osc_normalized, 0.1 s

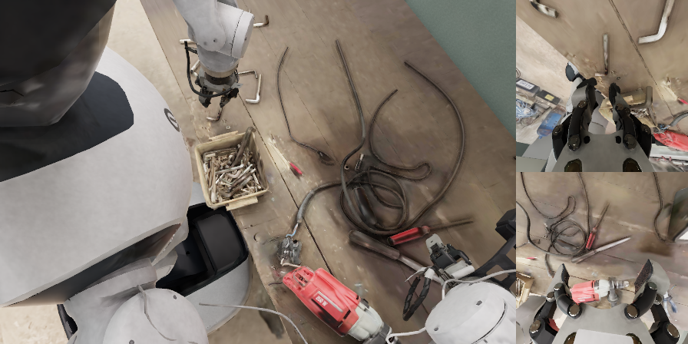R 460 -348 220, 55 14 -82, 26 -97 1, 120. L 239 195 77, -11 9 -99, 75 -64 -15, 21. Camera 145 -233 775, 14 30 -94, 91 -42 0

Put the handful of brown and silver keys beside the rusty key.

[0.000, 0.000, 0.000, 0.000, 0.000, 0.000, -1.00, 0.031, -0.084, 0.019, -0.023, -0.016, -0.064, 0.64]
